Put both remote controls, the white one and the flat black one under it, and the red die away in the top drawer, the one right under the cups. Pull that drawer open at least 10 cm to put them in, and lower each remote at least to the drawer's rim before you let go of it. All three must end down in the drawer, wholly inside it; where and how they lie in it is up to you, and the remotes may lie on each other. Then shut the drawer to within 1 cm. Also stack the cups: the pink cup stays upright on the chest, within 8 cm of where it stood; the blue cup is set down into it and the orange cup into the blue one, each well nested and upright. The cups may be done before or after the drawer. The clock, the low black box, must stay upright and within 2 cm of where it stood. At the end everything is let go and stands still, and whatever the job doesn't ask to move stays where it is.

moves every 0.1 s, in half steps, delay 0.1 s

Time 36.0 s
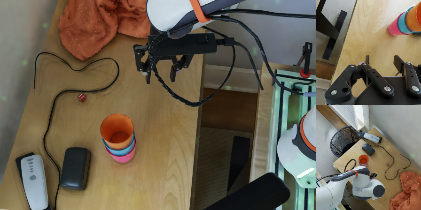C563 R501699368489595469403483482057e590569336

R620552627524532537486
R620552627522530535492
R620554630523530534486
R620556633522530533492
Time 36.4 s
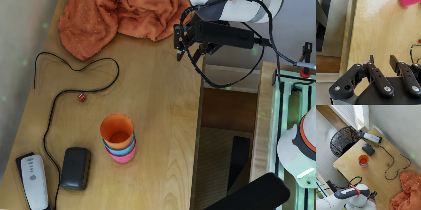C563 R520709391465592483407464497040e597569338

R618562636523532528485
R618568639523530525492
R601598624522526517490
R582624610518520510500
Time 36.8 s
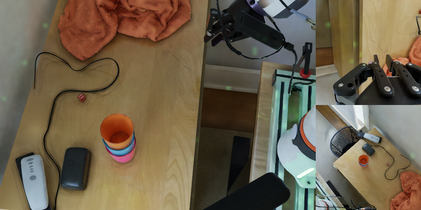C563 R536716410445583498417445509023e594570347

R550652576513510498500
R527672548508502488500
R516658525503498484500
R512636511499496483500
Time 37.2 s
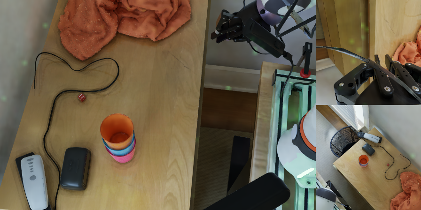C563 R541728420438578509423437511020e574575359

R516592506498498487500
R519554509499500492500
R520524510502502494500
R519508509504504496500
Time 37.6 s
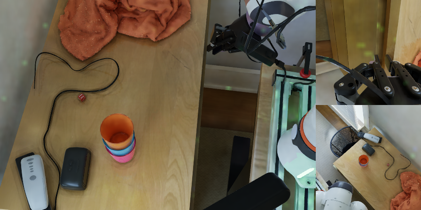C563 R540744421442581505419442509020e555587368

R517504505503504497500
R516504500
R515504498
R512504495
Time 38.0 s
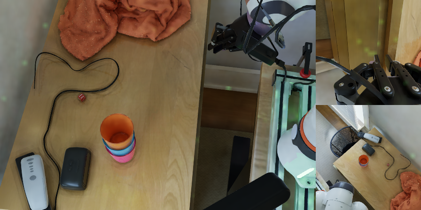C563 R541745422442581506419442509020e554587369

R509504492
R507502493
R504500493
R501498496
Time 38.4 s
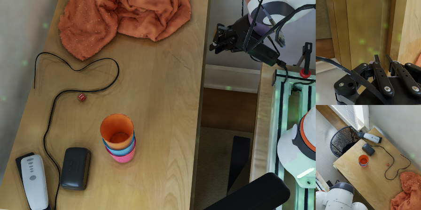C563 R542745422443582507419443510020e555587370

R500496497
R499496499
R499496499
R497496500
R497496500
R497496500
R497496500
R499496499
hold
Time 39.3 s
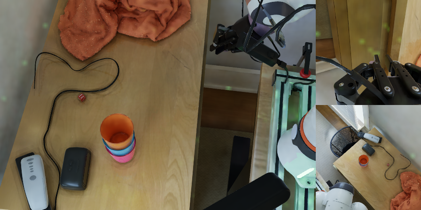C563 R542746422444582507418443510020e555587370

hold
hold
hold
R487516502
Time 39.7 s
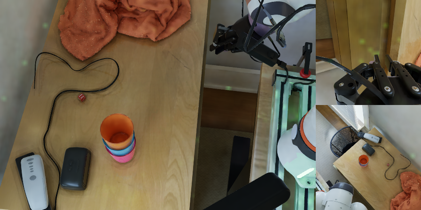C563 R542745421443582507419443510020e555587369

R475530504
R472540505
R472548507
R482550511
R488548513
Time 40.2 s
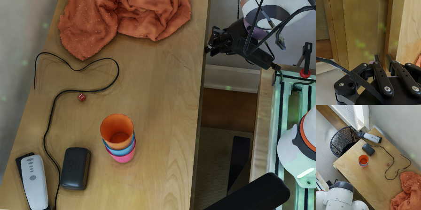C563 R538746420442581508419442510020e554588369

R492544515
R492540515
R494536513
R494534513
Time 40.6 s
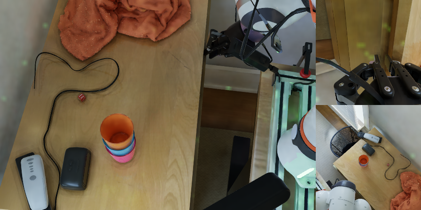C563 R538750420444582508418443510020e551591371

R494534513
R495534512
R498536511
R502538510
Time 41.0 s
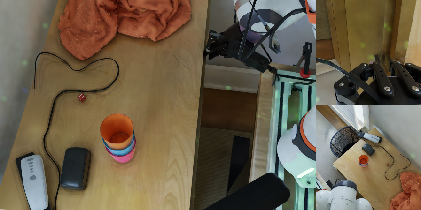C563 R538752421444583508418444510020e549592371

R510534509499500499500
R519530509498500496500
R529528507498500493500
R540528506498500490500
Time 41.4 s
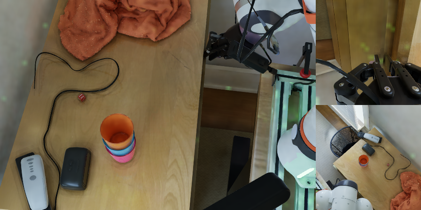C563 R538753420444583508418444510020e548593372

R550528504498500487500
R560528505496500483500
R570528503496500480500
R579526501496502478500
R582526501494502476500
R584526499496502475500
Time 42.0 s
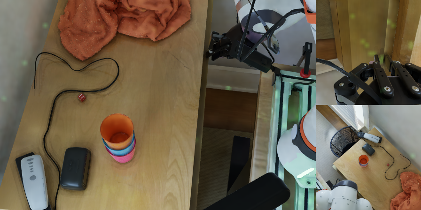C563 R541753420447584507416446509020e549592372

R582526501494502476500
R581526499494504476500
R571516501494504476500
R564506500494504476500
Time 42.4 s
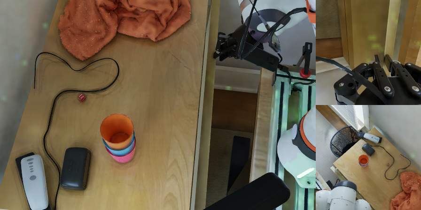C563 R547752420452587507413451509020e550591371

R543490503495504482500
R519472506495502488500
R495476509496502496520
R475486513497502500520
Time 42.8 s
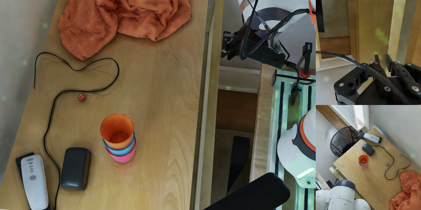C563 R552752420459591507410458510020e551590370

R468504515497502503539
R470522519496502504530
R470540522496502504531
R473554524496504504522
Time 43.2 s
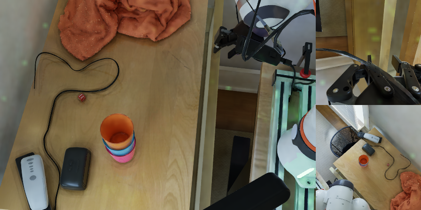C563 R548749421458590507410457509054e551589368

R487564521494504498513
R501568517494502492505
R509560514495502488500
R513552512493504486500
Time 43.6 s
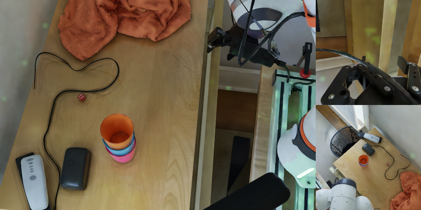C563 R546754422459591506410458509071e548592370

R519540512495504488500
R522532511495504488500
R526526510495504488500
R527524508495504488500
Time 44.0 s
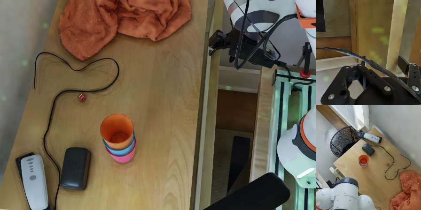C563 R548757422463593506408462510072e545595371

R537522506495502482500
R550520504493502478500
R568520501494502471500
R585518498494502465500
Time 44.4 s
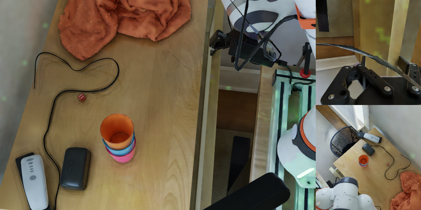C563 R549757422466594505407465510072e545595370

R600516495492504461500
R610514493492504458500
R616514490492504458500
R617512488492504458500
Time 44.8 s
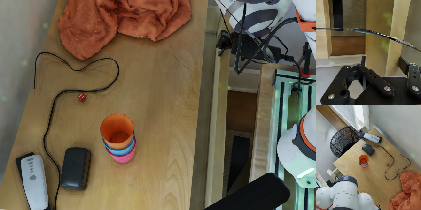C563 R558756422481598503402480510072e544595369

R604514488492504464500
R591516490494504471500
R577516491496504478500
R568518493495504482500
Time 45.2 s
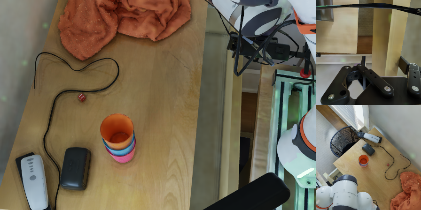C563 R568756421493600502401492511072e543595368

R556516494495502485500
R548516494495502488500
R535502496495502490500
R524490497495502490500
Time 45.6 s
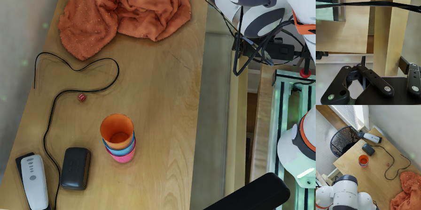C563 R572756420496600502401496511072e543595368

R505460497495502490500
R487430497497504492500
R460404491
R435388483
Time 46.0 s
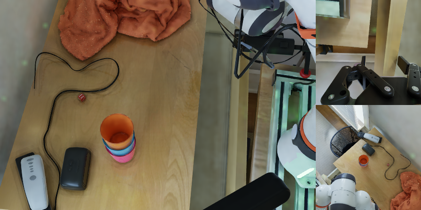C563 R573750422502600501401502510072e544592363

R430402476498506506500
R437422471498506509500
R464456474496506507500
R489478482496506504500
